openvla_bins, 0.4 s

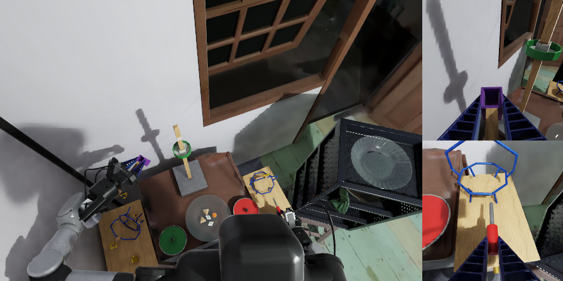R 336 349 1230, -22 -46 86, 96 -27 10, 16. L -294 81 1053, 57 -62 54, 82 49 -31, 29. Camera 1342, -1 -46 -89

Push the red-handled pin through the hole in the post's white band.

83 111 110 148 114 94 1 128 128 128 128 128 128 0
